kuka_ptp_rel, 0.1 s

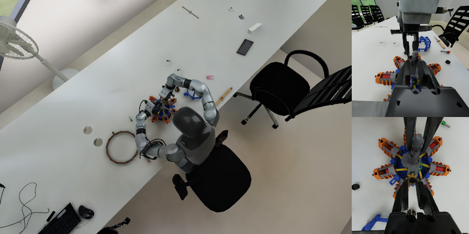R joints -87 -45 69 37 27 2 78, 333 -78 115, -10 49 -87, 98 21 0, 13. L joints -76 47 -79 28 -70 -13 -51, 324 -20 145, 5 -97 -25, -100 -5 0, 13. Camera -76 196 1235, 23 -20 -95, -68 -74 -1

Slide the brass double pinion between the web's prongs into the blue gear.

R: PTP_REL {A1 -0.05, A2 0.12, A3 0.04, A4 -0.41, A5 0.07, A6 0.34, A7 -0.31}
R: GRIP(0.0)
L: GRIP(0.0)
